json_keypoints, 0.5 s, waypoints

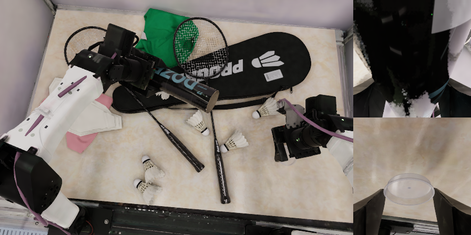R 258 -325 45, 1 3 -100, 29 -96 -3, 65. L 437 98 140, 36 -40 -84, 83 -26 48, 62. Camera 154 23 771, 25 2 -97, 10 -99 0
{"right": {"points": [256.5, -329.5, 164.6, 245.3, -285.0, 45.9, 270.1, -366.0, 43.4]}, "left": {"points": [393.1, 146.0, 241.3, 470.8, 86.9, 160.3, 402.3, 108.5, 120.5]}}

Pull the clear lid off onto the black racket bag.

{"right": {"points": [259.7, -330.6, 137.8, 249.1, -293.5, 17.6, 269.8, -369.2, 18.0]}, "left": {"points": [392.5, 146.7, 241.5, 453.6, 92.5, 151.3, 419.4, 102.9, 131.2]}}
